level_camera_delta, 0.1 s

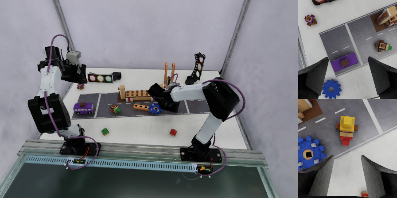R 122 739 711, 33 63 70, 92 -4 -40, 55. L -387 581 772, 24 62 75, 95 1 -31, 80. Camera 819, -1 69 73, 100 1 0

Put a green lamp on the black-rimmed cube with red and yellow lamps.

R506493518517509496499 L500500500500500500501
